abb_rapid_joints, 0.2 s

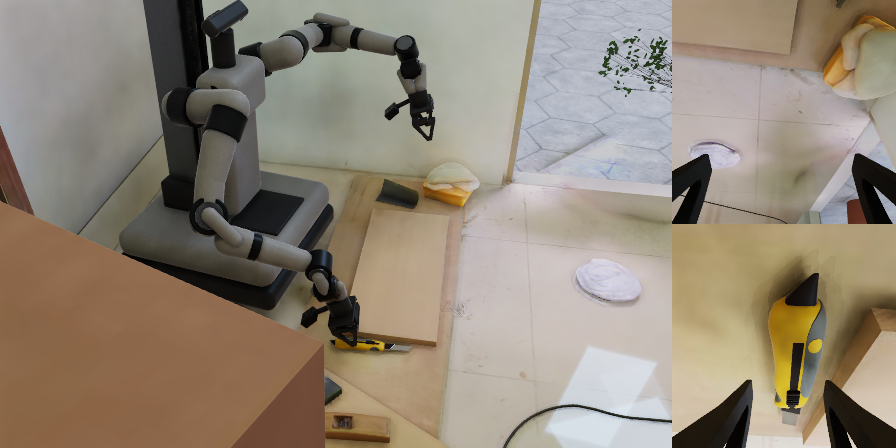R joints -10 46 -30 -93 -129 -48 -10, 429 -250 52, 33 8 -94, -24 97 0, 45. L joints -21 82 -7 -113 -45 -57 -58, 448 370 350, 30 10 -95, -28 96 1, 89. Camera 843 -1511 1309, -28 77 -56, 94 34 0
T_ROB_R: MoveAbsJ [-10.3,46.0,-30.4,-93.4,-129.3,-48.2,-10.1], vmax, fine, tool0;
T_ROB_R: g_MoveTo 44.8;
T_ROB_L: MoveAbsJ [-20.8,81.9,-7.4,-112.6,-45.1,-56.6,-58.1], vmax, fine, tool0;
T_ROB_L: g_MoveTo 89.4;

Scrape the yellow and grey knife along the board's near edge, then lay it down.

T_ROB_R: MoveAbsJ [-10.6,45.0,-30.7,-91.9,-130.1,-48.3,-8.9], vmax, fine, tool0;
T_ROB_R: g_MoveTo 45.0;
T_ROB_L: MoveAbsJ [-20.5,81.4,-7.3,-112.1,-45.3,-57.2,-57.5], vmax, fine, tool0;
